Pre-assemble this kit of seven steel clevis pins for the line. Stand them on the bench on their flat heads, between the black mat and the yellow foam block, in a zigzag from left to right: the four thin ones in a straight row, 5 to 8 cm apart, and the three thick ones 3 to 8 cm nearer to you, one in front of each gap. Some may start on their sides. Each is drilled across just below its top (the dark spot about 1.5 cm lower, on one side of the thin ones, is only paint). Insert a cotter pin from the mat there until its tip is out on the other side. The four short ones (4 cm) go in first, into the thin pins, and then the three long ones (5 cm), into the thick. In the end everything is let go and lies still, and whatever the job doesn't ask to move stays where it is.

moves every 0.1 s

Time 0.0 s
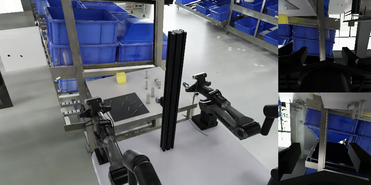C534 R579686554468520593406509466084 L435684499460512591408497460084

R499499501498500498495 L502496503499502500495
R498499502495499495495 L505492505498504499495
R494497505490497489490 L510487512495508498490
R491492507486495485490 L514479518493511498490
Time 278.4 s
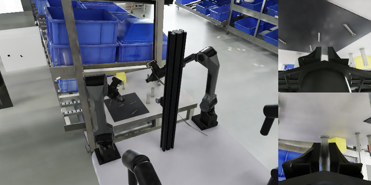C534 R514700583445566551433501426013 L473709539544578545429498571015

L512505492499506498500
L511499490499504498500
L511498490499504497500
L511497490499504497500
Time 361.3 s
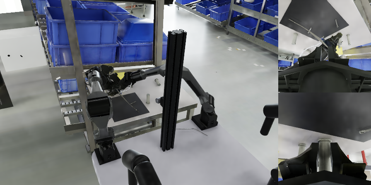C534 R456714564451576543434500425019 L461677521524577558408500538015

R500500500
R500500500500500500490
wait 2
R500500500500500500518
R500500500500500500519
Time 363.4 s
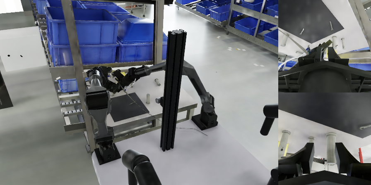C534 R465707563455579541439506421036 L457684529517580557404501528015

R561500512499486477506 L485552540495482502500
R565504511497482475505 L489556540497483503500
R564505503494477476500 L496551535499487503500
R562506496492474478500 L501544531501491502500
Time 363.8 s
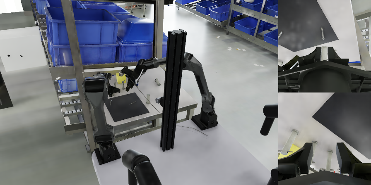C534 R485705567468589532459517410041 L454704542505584554400501508015

R557504487490471483500 L504530521503495502500
R553503481488469486500 L505520514504498502500
R548501474487467491500 L504508506503500502500
R544499469485466495500 L502500502503501502500
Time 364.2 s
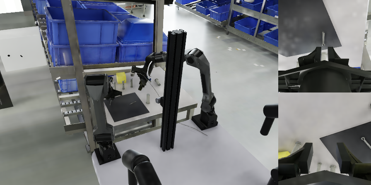C534 R502702564472595514494513401041 L455712547503584554400501503015

R537496464485465500500 L501496499502502502500
R532494461485464504500 L501495499502502503500
R526497458485463509500 L501495498502503503500
R521501456484463512500 L501495498502502502500
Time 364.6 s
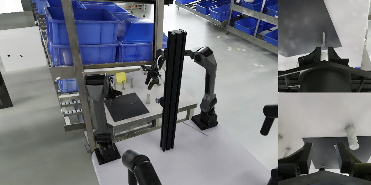C534 R513697556465593495533507406041 L455712547502584554400501503015

R514506459484468513500 L500495499502502502500
R508509461483472514500 L501495499502502502500
R504510467484480511500 L500495500
R501510470485485509500 L500497500
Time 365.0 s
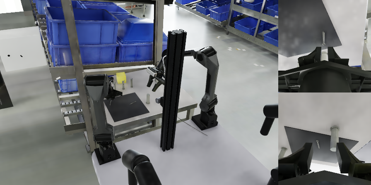C534 R516697550456588480558510419041 L455711547502583555400499505015

R498508475486492505500
R497506478486496502500
R497506479485498500500
R498506479485499500500
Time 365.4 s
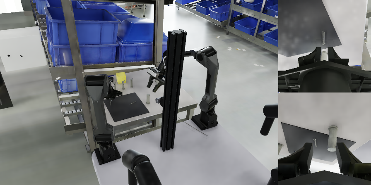C534 R517698550455587478561512422041 L455711547502583555400499505015

R497506480485499500500
R497506480485500500500
R498505482487500500500
R498503487491500500500
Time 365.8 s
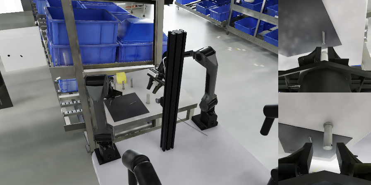C534 R516698547455584471561506421041 L455711547502583555400499505015

R499501492495500500500
R499501496
R500500497
hold
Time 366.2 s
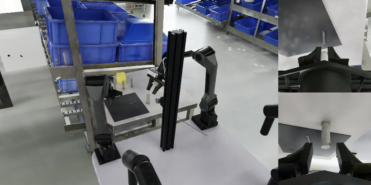C534 R516699545455583468561502421041 L455711547502583555400499505015

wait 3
R498504499 L500502500
R497507498 L500504500
R494516497 L500509500
R491524497501499501500 L500513501
R490528497 L500516501
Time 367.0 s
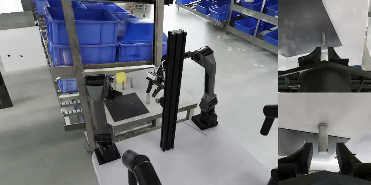C534 R515703543456583465562500421041 L455712547502582557400499505015

R491529497 L500517500
R492524499 L500514500
R493519500 L500511500
R495512500 L500508500
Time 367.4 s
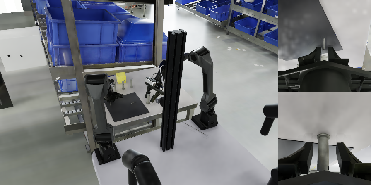C534 R513712541455582465562501422041 L455715548502582557400499505015

R497508500 L499507499
R498504501 L499506499
R499503502 L500506499
R499502502 L499506499
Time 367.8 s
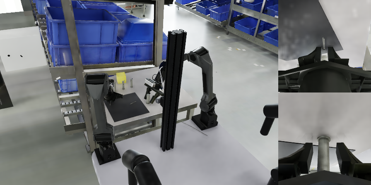C534 R512713541455582466562501421041 L455715548502582557400498506015

R500501502 L499506499
L499506498
L499506498
L499506498
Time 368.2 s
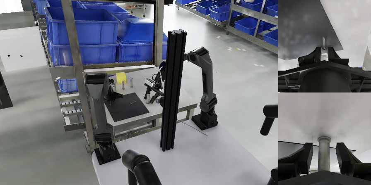C534 R512713541455582466562502421041 L455715548502582558400499505015

L499505498
L500505497
L500505497
L499505497
L499505497499499499500
L500505497499498498500
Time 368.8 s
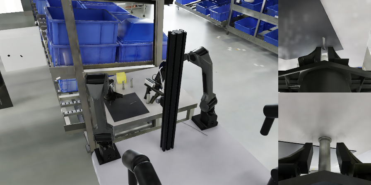C534 R512713541455583467562502422041 L455715548502581558400499504015

L499505497
L500505496
L500505496
L500505496
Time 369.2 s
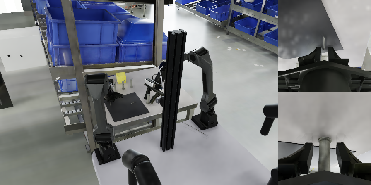C534 R512713541455583467562502422041 L455715549502581558400500504015

L500505496
L500505496
L500505496
L500505496
R500500500500500499460 L500505496498499500495
R500500500500500499460 L500505496498499500495
R499499500499501500475 L500505495497499499493
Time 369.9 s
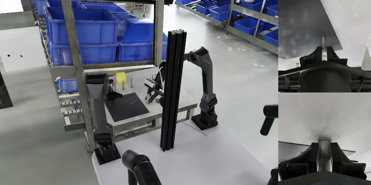C534 R512714541455583467563502422019 L455715549502581559400500503009

R499499500499501500482 L501505495497500499494
R499499500500500500482 L502505495497500499495
R499499500500500500482 L503505495
L503505495
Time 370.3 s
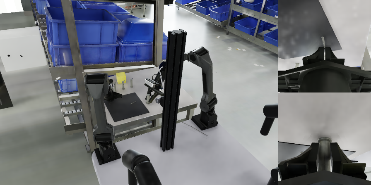C534 R512714541455583467562502422019 L454715549502581559400500503002

L503505495
L503504495
L503504495498500499505
R499498500 L503503495
R498495500500502500490 L503498496
R497492501501504500490 L503493497
R491486502503510501490 L505482500496500498500
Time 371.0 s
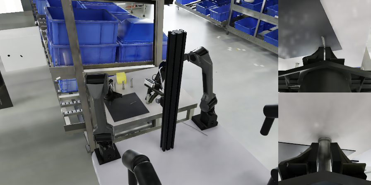C534 R512714541456583467561501421019 L454715549502581558400500503002

R486479505505515502490 L507470504496499496500
R479474507507524506490 L512459510497499493500
R476472508507531508490 L516447518500499491500
R475470510505536512490 L525446521501500487500
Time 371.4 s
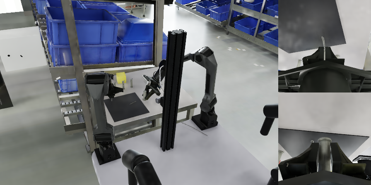C534 R506706541447583484540508409019 L458708550508586550400508501002

R475469512504539515490 L531450521501501485500
R481469515503540518490 L538457521500503483500
R486470520503541520490 L542463521499505481500
R494469524502542521490 L546463520500507480500
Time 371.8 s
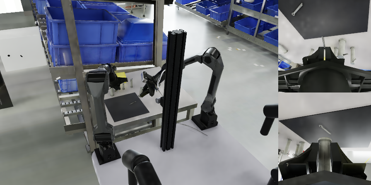C534 R501699541433574508500510401019 L469698557524585546404526502002

R501468527502542521490 L549460519501508479500
R507470531502541521490 L552454517502510478500
R511472533503540521490 L554450515503512477500
R509477534505538521490 L554446512504514476500
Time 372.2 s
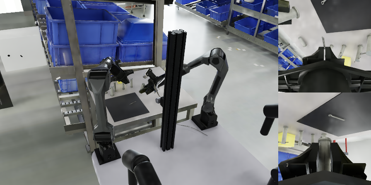C534 R503695545430563533458502409019 L484690564546579541412547510002

R506479534506535522490 L554444508505514476500
R493479528507528525490 L548448503505513479500
R481480521509522527490 L544452498506512481500
R472477508509513531490 L535462493505509486500
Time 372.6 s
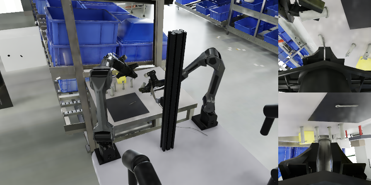C534 R502696549432551553434487426019 L496683566564568536424562519002

R467471497509507534490 L529470490505507489500
R468466492509502533490 L524477488505505492500
R472462490509499531490 L521483486504504493500
R480462494511498524490 L518485487504502494500
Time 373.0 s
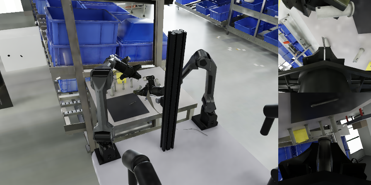C534 R494697544425536555435469431019 L502685564568566532427564522002

R486462498511498519490 L515482488504501494500
R490463502512499515490 L513477490505501494500
R492464504513499513490 L512474491505501494500
R493465505513499512490 L510471493505501494500
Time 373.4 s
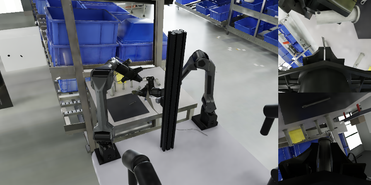C534 R493696543423534554436465431019 L503687562568566532427564522002

R493464505513499512490 L509470493505501494500
R494465505513499512490 L509470494505501494500
R494465506513499512490 L509470494505501494500
R495467506512500511490 L509470494505502495500
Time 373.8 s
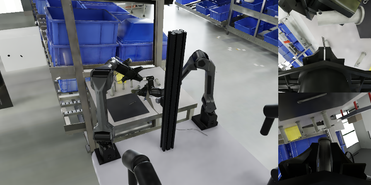C534 R491694543421529553439466428019 L504685562568564534428565523002

R497472507510501510490 L507476495504502496500
R499478508507503508490 L505485496502501497500
R500482507505503506490 L503492498
R501488505504502504490 L502496499
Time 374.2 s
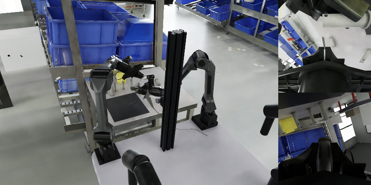C534 R491690544419522555441468426019 L505680561570561536429567524002

R501491504503502503490
R500494503
R500497502
hold
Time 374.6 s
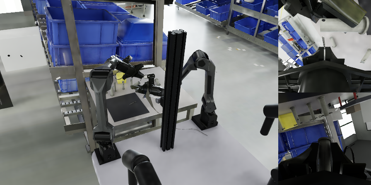C534 R491688544420519556441468426019 L505680561571561535430567525002

hold
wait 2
L499501499
R500500501 L499501498
R501500502 L498501496501501500500
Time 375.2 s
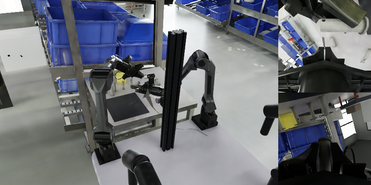C534 R491688545420519557440468426019 L505680561571561536430567525002

R501500503 L497502494
R501500503 L497503494
R501500501499500500490 L496504495
L496504497
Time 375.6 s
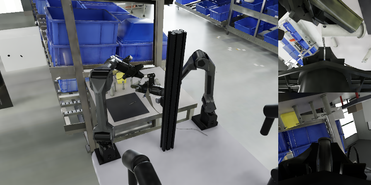C534 R492688546421519558439468427019 L505679560571561536430566527002

L496504498
L496504498
L496504498
L497503499
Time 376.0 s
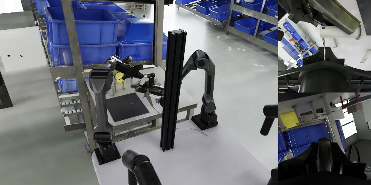C534 R492688546421519558439468427019 L505680559571561535430566527002

L498502500
hold
hold
hold
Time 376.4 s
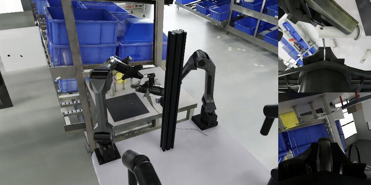C534 R492688546420519557440468427019 L504680559571561535430566526002

hold
L501499500
L502497499
L502498499
L502498500
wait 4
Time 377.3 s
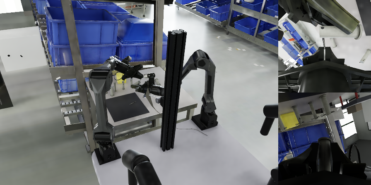C534 R491688546420519557440468427019 L504680559571561536430567526002

hold
hold
hold
hold
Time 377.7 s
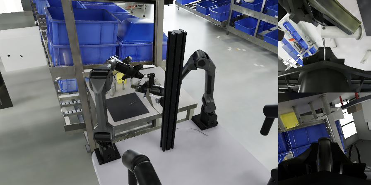C534 R491688546420519557440468427019 L505680559571561535430567526002

hold
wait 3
R501500505501501500490
R503500509501503500490
R503500509
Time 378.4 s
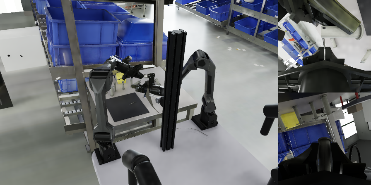C534 R492688546421519558439468427019 L505679559571561536430567526002

R502500507
R502500506
R502500506
R502500506
R502500506
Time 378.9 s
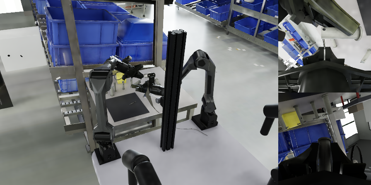C534 R492688547421519558439468428019 L505679559571561536430567526002

R501500504
R501500504
R501500503
R501500503
R501501503
R500501503
R501501502
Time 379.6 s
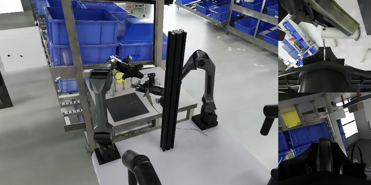C534 R492687547421519559439468428019 L505679560571560536430567526002

R501501502
R500500502
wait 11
L500501499
L500502500
hold
L499502500
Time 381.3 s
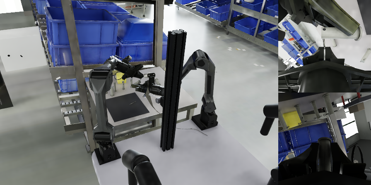C534 R492688548421519559438468428019 L505679560571561536430566526002

L499502501
hold
hold
hold
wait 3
